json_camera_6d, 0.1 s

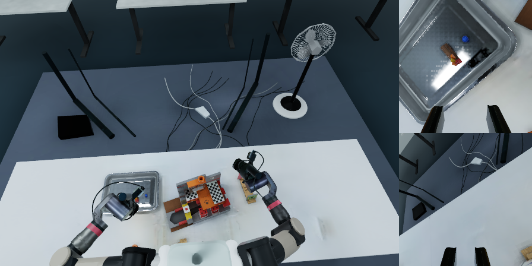R 230 179 1399, -26 -26 93, 80 47 36, 18. L -371 385 1272, -1 25 97, 76 63 -15, 46. Camera 1426, -2 -57 -82
{"right": {"position": [0.230, 0.179, 1.399], "rotation": [0.536, -0.840, -0.084, 0.802, 0.475, 0.363], "gripper": 0.018}, "left": {"position": [-0.371, 0.385, 1.272], "rotation": [0.649, -0.733, 0.202, 0.760, 0.631, -0.154], "gripper": 0.046}}

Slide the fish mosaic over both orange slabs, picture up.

{"right": {"position": [0.260, 0.166, 1.411], "rotation": [0.619, -0.784, -0.051, 0.767, 0.589, 0.255], "gripper": 0.017}, "left": {"position": [-0.371, 0.385, 1.272], "rotation": [0.650, -0.733, 0.202, 0.760, 0.632, -0.154], "gripper": 0.046}}
